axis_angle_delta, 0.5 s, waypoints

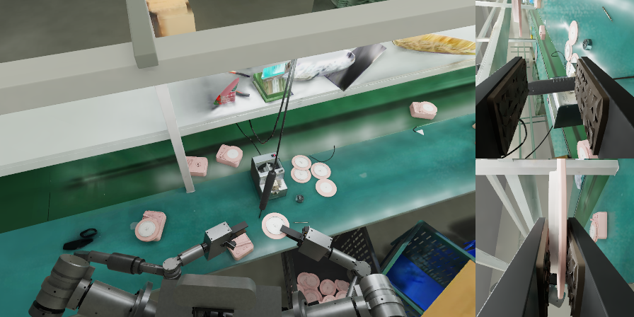R 294 -201 242, 42 91 0, -1 0 -100, 7. L 301 -47 225, 58 -78 -24, -19 16 -97, 29. Camera -98 -49 1263, 57 3 -82, 6 -100 0

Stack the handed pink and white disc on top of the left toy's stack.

right position: 0.0 0.0 0.0; gripper: 0.5
left position: -3.5 -4.9 2.4; rotation: -0.01 -0.41 -0.91 8.0; gripper: 3.0
